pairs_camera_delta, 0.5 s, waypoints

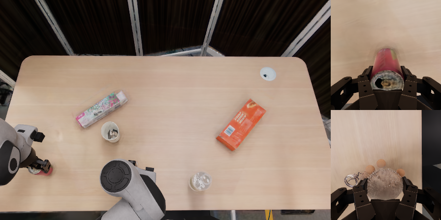R -123 263 770, -5 36 93, -12 92 -37, 57. L -473 217 797, -5 55 83, 99 16 -5, 48. Camera 890, 2 -37 -93

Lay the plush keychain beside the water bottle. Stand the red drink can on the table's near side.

R: position x=+55 y=-58 z=-45 rotation rx=+0.1 ry=-2.0 rz=-2.4 grip=-21 | L: position x=+1 y=-5 z=-12 rotation rx=+0.0 ry=+0.0 rz=-0.1 grip=-1
